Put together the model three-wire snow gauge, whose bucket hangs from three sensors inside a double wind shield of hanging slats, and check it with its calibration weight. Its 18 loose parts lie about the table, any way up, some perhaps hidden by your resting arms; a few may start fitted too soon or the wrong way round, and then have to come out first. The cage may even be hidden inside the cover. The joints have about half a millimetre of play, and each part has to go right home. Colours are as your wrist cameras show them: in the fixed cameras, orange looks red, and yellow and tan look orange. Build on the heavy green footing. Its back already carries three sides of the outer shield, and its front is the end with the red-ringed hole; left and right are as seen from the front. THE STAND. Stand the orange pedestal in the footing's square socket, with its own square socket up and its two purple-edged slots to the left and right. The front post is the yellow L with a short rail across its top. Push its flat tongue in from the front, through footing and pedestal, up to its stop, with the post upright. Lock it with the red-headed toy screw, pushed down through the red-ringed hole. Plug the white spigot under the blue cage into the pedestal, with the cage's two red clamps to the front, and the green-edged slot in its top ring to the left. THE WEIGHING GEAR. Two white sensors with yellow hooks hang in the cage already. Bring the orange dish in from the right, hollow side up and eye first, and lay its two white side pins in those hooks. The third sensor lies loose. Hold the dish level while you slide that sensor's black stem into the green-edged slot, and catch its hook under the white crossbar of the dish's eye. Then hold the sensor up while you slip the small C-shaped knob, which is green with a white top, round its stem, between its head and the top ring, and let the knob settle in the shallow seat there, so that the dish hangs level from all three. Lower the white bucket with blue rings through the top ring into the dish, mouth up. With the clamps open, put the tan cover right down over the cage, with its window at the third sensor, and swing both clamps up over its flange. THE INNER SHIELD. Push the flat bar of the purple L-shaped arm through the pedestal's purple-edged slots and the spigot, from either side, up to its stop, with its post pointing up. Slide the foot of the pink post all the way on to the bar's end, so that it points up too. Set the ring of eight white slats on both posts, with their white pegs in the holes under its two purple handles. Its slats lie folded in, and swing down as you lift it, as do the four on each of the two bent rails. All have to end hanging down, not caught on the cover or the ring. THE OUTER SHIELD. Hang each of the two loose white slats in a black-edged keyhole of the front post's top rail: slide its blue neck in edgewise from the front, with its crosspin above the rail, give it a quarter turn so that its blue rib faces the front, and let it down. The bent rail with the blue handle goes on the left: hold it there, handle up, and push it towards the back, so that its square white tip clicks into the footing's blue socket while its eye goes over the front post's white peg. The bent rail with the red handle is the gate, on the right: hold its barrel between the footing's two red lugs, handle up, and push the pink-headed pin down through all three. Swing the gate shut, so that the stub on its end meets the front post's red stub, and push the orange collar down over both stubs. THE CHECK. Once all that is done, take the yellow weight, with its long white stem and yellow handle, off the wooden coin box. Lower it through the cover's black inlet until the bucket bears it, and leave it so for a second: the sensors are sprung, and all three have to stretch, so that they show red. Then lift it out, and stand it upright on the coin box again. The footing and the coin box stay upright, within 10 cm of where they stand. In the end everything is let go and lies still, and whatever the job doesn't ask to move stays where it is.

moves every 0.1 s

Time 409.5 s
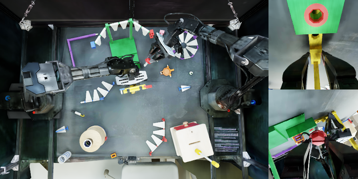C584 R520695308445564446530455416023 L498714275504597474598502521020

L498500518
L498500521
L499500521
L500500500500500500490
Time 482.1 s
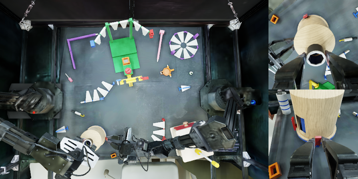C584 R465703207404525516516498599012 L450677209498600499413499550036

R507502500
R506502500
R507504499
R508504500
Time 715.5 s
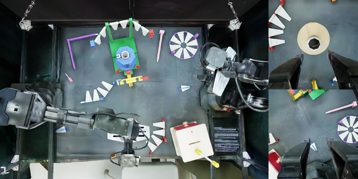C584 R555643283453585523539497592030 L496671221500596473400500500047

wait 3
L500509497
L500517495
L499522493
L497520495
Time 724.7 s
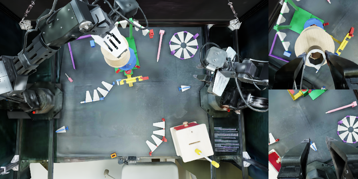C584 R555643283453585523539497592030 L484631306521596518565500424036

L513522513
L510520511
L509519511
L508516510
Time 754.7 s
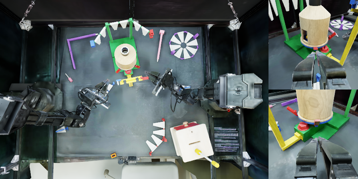C584 R513698294419518556556498583000 L470685282554514583584497446000

L501520505502500503500
L500519506501500504500
L500518505501500504500
L500518505501499504500
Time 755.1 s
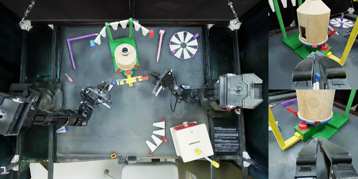C584 R513698294419518556556498583000 L471688283554514583584498445000

L500517504501499503500
L499517505501500503500
L498516505502500504500
L497515505502500504500
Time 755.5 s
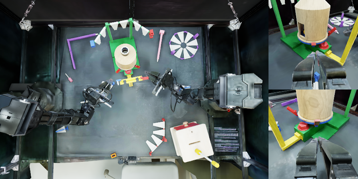C584 R513698294419518556556498583000 L473692283554514583584498445000

L498514504501499503500
L497513504501499503500
L497513504501499503500
L496513505501499504500
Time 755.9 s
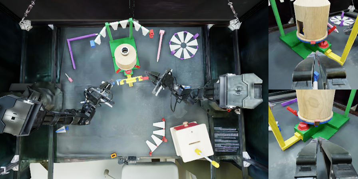C584 R513698294419518556556498583000 L473693283554514583584497446000

L497513505502500504500
L497513504501500504500
L496513504501500503500
L497513504501499503500
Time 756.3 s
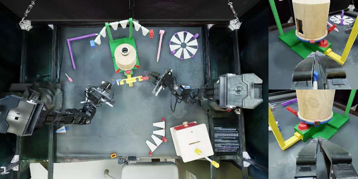C584 R513698294419518556556498583000 L474695284555514583584497445000

L496513505501499504500
L496513505501499504500
L496513505501499504500
L496513504501499503500
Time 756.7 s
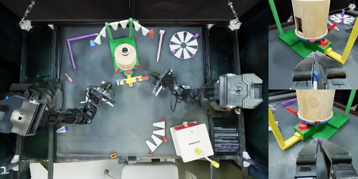C584 R513698294419518556556498583000 L474696284554515583584498445000

L495511503501500503500
L495510503501500503500
L495508504502499504500
L494509504502499504500
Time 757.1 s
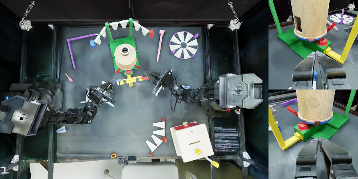C584 R513698294419518556556498583000 L475697284554515583584497445000

L494509504501499504500
L495506504501499503500
L495505503
L496503502
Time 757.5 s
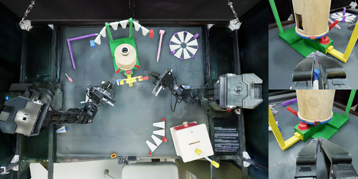C584 R513698294419518556556498583000 L474698285554515583584499446000

L497502501
hold
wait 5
L502500502
L504501504
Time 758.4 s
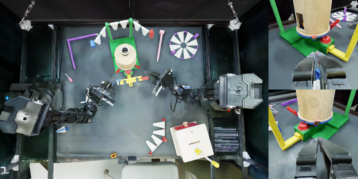C584 R513698294419518556556498583000 L474699285553515583584500446000

L505501507
L506502507
L506501506
L507501505
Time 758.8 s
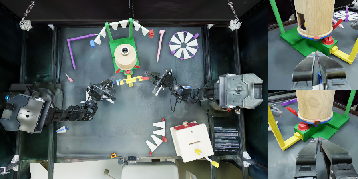C584 R513698294419518556556498583000 L474700288553516583584501446000

L508501505
L509500505
L509500505
L509500505
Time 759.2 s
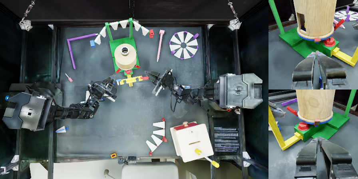C584 R513698294419518556556498583000 L475700290553516583584502446000

L508498504
L509494503
L508494502
L508491502
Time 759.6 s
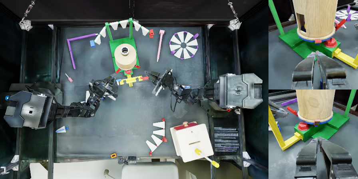C584 R513698294419518556556498583000 L476700292553516583584503446000

L509489503
L508488502
L509488502
L509488503
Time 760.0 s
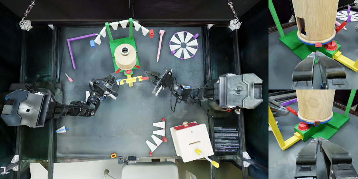C584 R513698294419518556556498583000 L477699293553516583584503446000

L509489502
L509490503
L510490504
L510490504500501497500
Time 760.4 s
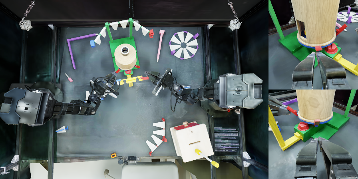C584 R513698294419518556556498583000 L478698295553517583584503446000

L510490504500501497500
L511490505500500497500
L510491504499500497500
L509491502499500496500
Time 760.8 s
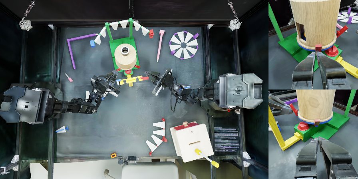C584 R513698294419518556556498583000 L479697296553517583584504446000

L507491501499500496500
L507491500500500496500
L507491500500500496500
L507491500500500496500
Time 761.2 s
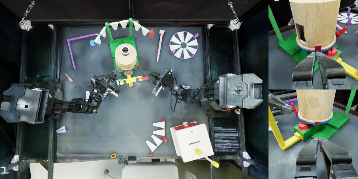C584 R513698294419518556556498583000 L479697296553516583584504446000

L506493500499500497500
L503496500
L502498500
hold
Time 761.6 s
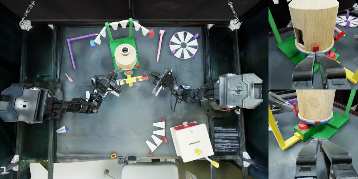C584 R513698294419518556556498583000 L481695296553515583584501446000

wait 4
R499500500
R498501502
R497501502
R495500503
R494500504
R494500505
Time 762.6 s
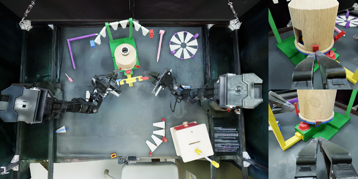C584 R513699294419518555556498583000 L481695296553516583584501446000

R494501506
R494501506
R494502505
R494502505
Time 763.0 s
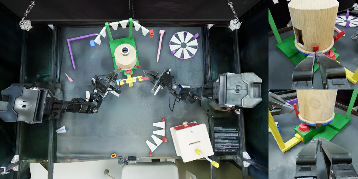C584 R511699294419518555556498583000 L481695296553516583584501446000

R494502505
R494502506
R494502507
R494502506
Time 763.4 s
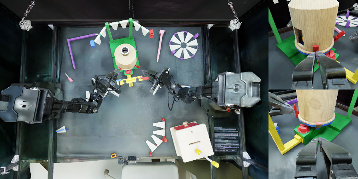C584 R510699295419518555556498583000 L481695296553516583584501446000

R494502506
R494501506
R494502506
R494501505
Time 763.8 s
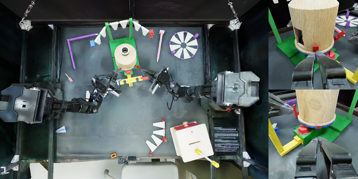C584 R509699296419518555556498583000 L481695296553516583584501446000

R495500505
R495498505
R495498505
R494496506
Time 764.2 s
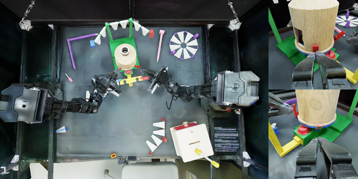C584 R508700296419519555556497583000 L481695296553516583584501446000

R495495506
R495493505
R494491505
R493490505
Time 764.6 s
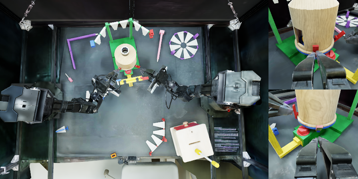C584 R507699297419520555556497583000 L481695296553516583584501446000

R494491505
R495492505
R494492505
R494492506
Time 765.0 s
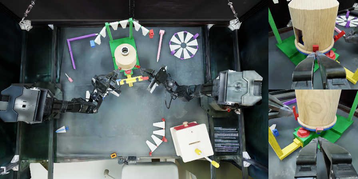C584 R507698297419520555556497583000 L481695296553516583584501446000

R493491506
R493490506
R494491505
R494492505
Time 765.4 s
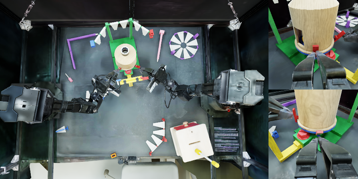C584 R506698298419520555556497583000 L481695296553516583584501446000

R493492506
R493492507
R492491507
R493492505
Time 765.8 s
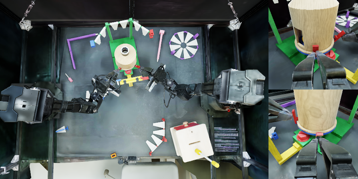C584 R505697299419520555556497583000 L481695296553516583584501446000

R493492505500500503500
R492492506500500503500
R492492507
R492493507
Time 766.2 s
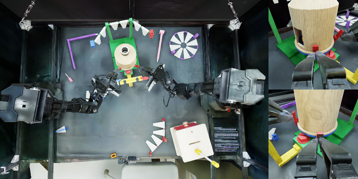C584 R504697299419520555555497583000 L481695296553516583584501446000

R493493507
R494493506
R496494505
R496494505
R496494505
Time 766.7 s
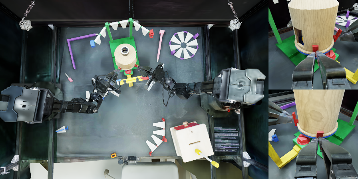C584 R503696300419520555555497583000 L481695296553516583584501446000

R496494504
R497495503
R498496502
R499497502
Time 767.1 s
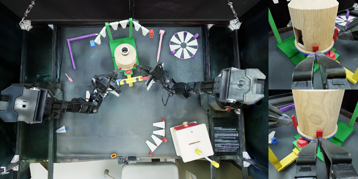C584 R502695301419518555556498583000 L481695296553516583584501446000

R499498501
hold
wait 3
R503499497 L497499497
R506498495 L495499494
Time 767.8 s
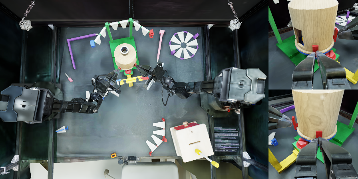C584 R502694301419517555556498583000 L480695297553516583584500446000

R509500494 L494499491
R511502492 L494499490
R510504491 L494500489
R509504490 L493500491
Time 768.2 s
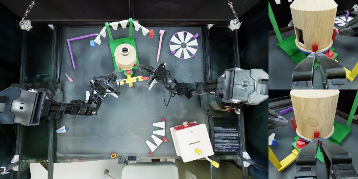C584 R504693301419516556557499582000 L480694294553515584585500447000

R508504491 L494500492
R508504492 L495500493
R507504492 L495500493
R507504492 L494500494
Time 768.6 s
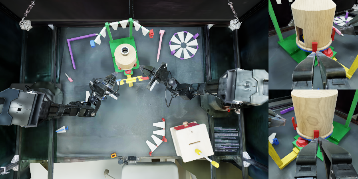C584 R506692300419516556557499582000 L478694292553515584585499447000

R507505492 L494501494
R507505492 L495501494
R507504492 L495501494
R507505491 L495500493
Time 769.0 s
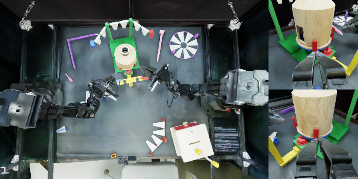C584 R507692299419516556557499582000 L477693291553515584585499447000

R507504491 L495500493
R507505491 L495501494
R507505492 L495501494
R507505492 L494500494
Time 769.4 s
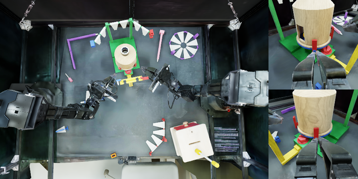C584 R508692298419516556557499582000 L477693290553515584585499447000

R507505492 L494500494
R506506493 L496501495
R505506494 L496502497
R505506494 L497502498
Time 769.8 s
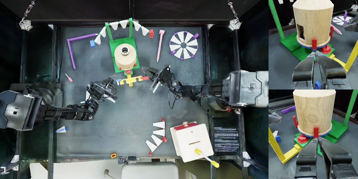C584 R509692297419516556557499582000 L476693289553515584585499447000

R504506494 L497502498
R503506494 L497502498
R503505496 L498501498
R502504498 L498501499
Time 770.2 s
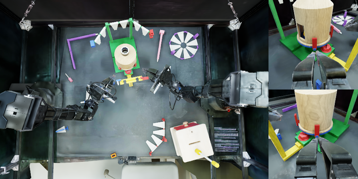C584 R510692296419517555556499583000 L476693288553515583584500446000

R501503499
R501502500
R501502500
hold
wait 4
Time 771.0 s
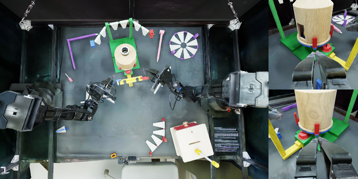C584 R510693296419518555556498583000 L475693288553515583584500446000

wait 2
R504496498 L497498503499498500514
R509493496 L493498506499497500513
R512490494 L491496508498496500509
R512488493 L490496510498495501500
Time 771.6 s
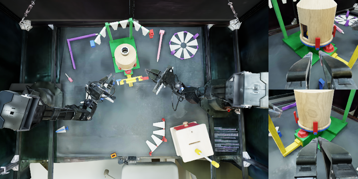C584 R514692295419518556556499583000 L473692289551517584586500448012

R512488492 L489496511498494501500
R513489493 L488496512498494501500
R513489493500499500500 L488496512498494501500
R513489493 L488496512498494501500
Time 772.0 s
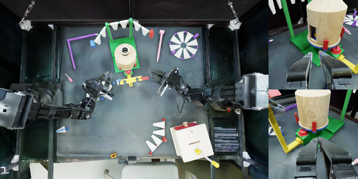C584 R518689293419518555556499583000 L470691292546519587588501453012

R507490491498498499500 L487498512497493501510
R501493489496496499500 L486499513497493501510
R498494488495495498500 L485500512497493501505
R497494487495495498500 L484501512497493501500
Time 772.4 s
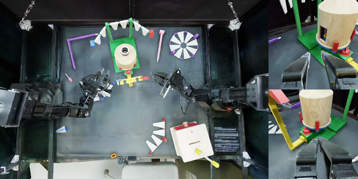C584 R519686290417522551553502585000 L465690295539522589592500460021

R496495487495495498500 L484501512497493501500
R496495486495495499500 L484501512497493502500
R496496490496496499500 L488501509498495502500
R494495490496495499500 L489503508498495501500
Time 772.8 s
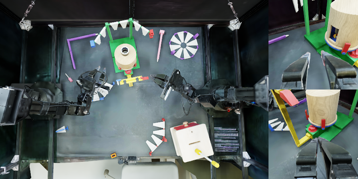C584 R519686286415527546549506587000 L460691298533525591594501466021

R491494490496495499500 L487504509497494501500
R489493489496495499500 L485505510497493501500
R487491489496495499500 L484506510497493501500
R486490489496495499500 L484506510497493501500
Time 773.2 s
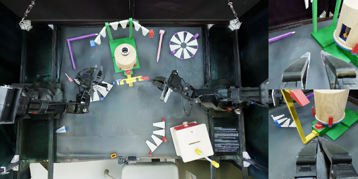C584 R517686282414533539544509589000 L456692301526528592596501473021

R486489489495495499500 L484507510497493501500
R488490491497496500500 L487506508497495501500
R489489491497495500500 L487506507497494501500
R489488490497495500500 L486506507497494500500
